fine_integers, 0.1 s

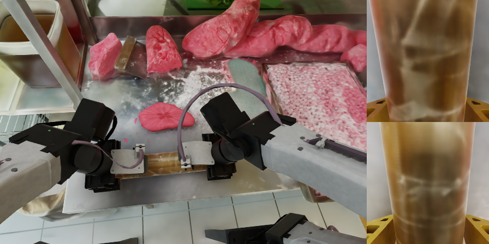R 211 -108 38, 14 17 -98, 99 1 15, 58. L 207 136 34, 11 -15 -98, -99 -1 -11, 58. Camera 58 5 561, 45 -9 -89, -10 -99 5
21064,-10778,3811,-21719,-22202,-3462,5779,20691,13628,3355,21940,-21907,2895,5806

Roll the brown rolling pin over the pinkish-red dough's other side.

20895,-10663,3189,-21743,-22038,-3404,1743,20696,13636,3343,21954,-21901,2896,1793
